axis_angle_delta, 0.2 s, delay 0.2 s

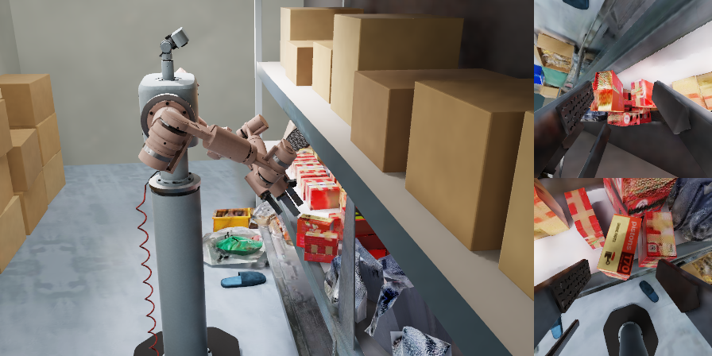R 433 -85 155, 58 -20 -79, -33 -94 0, 82. L 412 49 97, 51 -55 -66, 73 68 -1, 73. Camera 85 -1768 893, 13 93 -34, 99 -14 0

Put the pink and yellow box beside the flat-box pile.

done
